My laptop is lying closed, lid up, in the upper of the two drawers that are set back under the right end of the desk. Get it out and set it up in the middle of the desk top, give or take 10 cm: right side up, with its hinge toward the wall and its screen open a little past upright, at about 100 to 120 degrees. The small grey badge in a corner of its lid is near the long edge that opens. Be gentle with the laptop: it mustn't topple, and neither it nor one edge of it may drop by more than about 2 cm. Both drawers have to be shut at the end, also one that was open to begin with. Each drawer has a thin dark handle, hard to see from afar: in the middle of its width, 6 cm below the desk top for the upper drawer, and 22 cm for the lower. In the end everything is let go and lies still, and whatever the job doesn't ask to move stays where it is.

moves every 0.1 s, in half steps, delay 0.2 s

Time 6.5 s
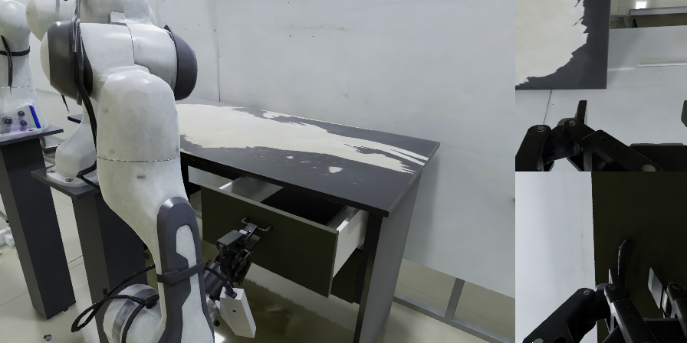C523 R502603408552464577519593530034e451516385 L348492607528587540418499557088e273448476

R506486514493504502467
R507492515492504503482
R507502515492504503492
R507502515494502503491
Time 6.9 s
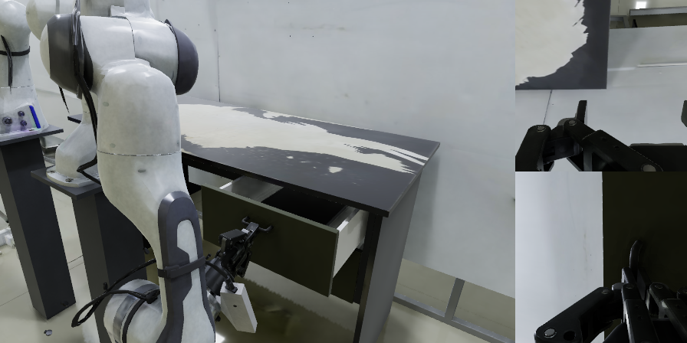C523 R503601408553464577520593530008e452514385 L348492607528587540418499557088e273448476

R507502515494502503491
R506502514
R506502514
R503502511
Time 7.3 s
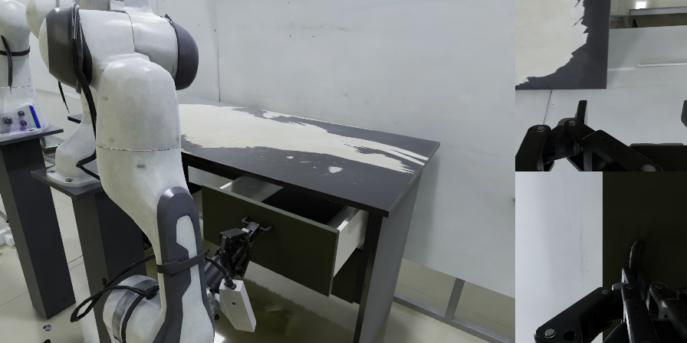C523 R503601409554466577520594528008e452512384 L348492607528587540418499557088e273448476

R500500508
R489502492
R477502475
R461502451
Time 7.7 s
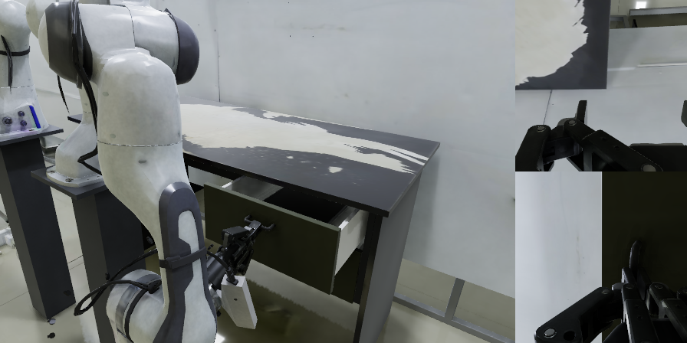C523 R504601410555467577519595527008e452510384 L348492607528587540418499557088e273448476

R445502427
R434502410
R428502405
R437504416
R444502426506496497492
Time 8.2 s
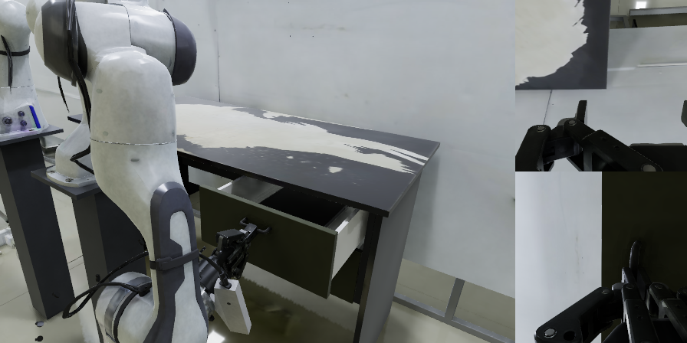C523 R501601406556469577518595525008e451510383 L348492607528587540418499557088e273448476

R451502438507494496492
R457502447507494496492
R464502457508494494492
R467502459508494494492
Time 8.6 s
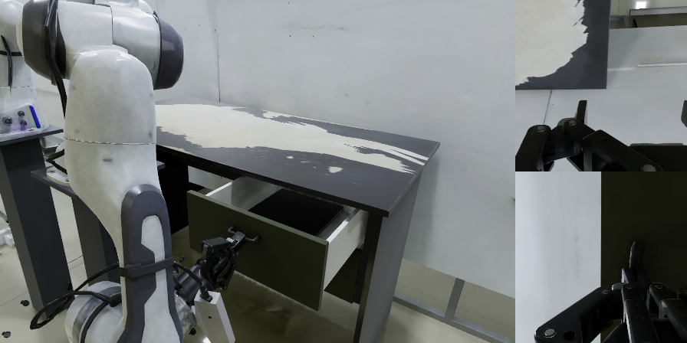C523 R495601398557471577517596523008e446511381 L348492607528587540418499557088e273448476

R467502459507494496492
R465502458507494496492e457544489
R464502457507494496492e455544489
R463502455507494496492
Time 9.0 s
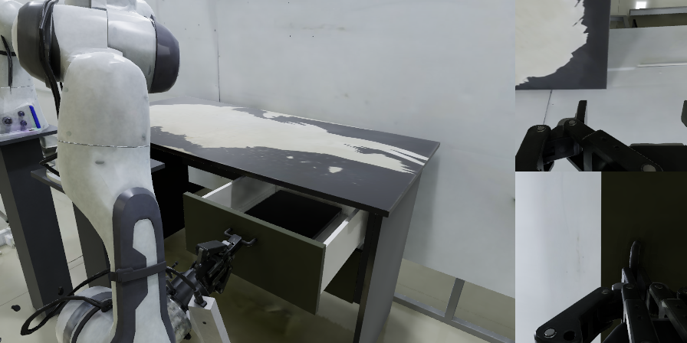C523 R494601396557471577517596524008e445512381 L348492607528587540418499557088e273448476

R465502458507494496492
R470502465507494496492
R474502469507494496492
R477502475507494496492
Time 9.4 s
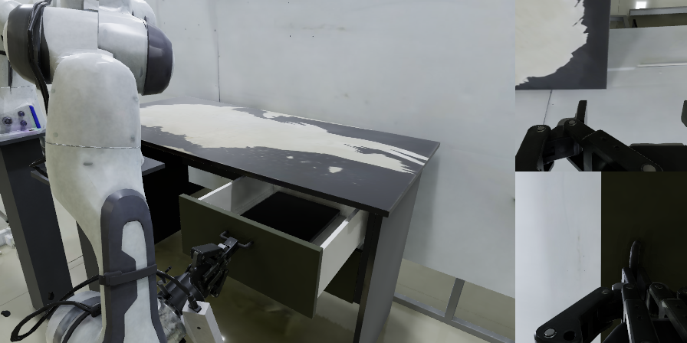C523 R492601393557471577517596524008e443513380 L348492607528587540418499557088e273448476

R478502476507494496492
R478502476507494496492
R478502476507494496492
R478502476507494496492
R478502476507494496492
R478502476507494496532
R478502476507494496532
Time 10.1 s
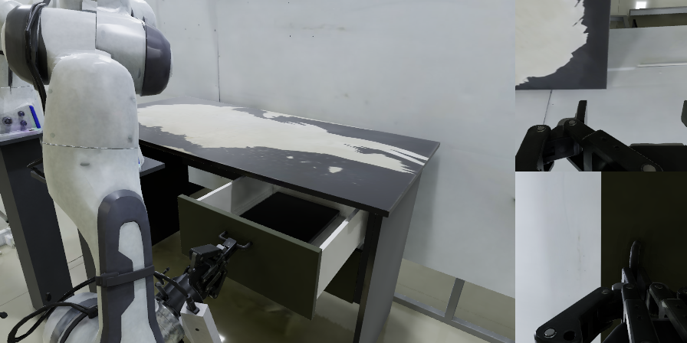C523 R492601393557471577517596524008e442513380 L348492607528587540418499557088e273448476

R478502476507494496532
R478502479507494496521
R479502485508494494509
R484500487506494494500
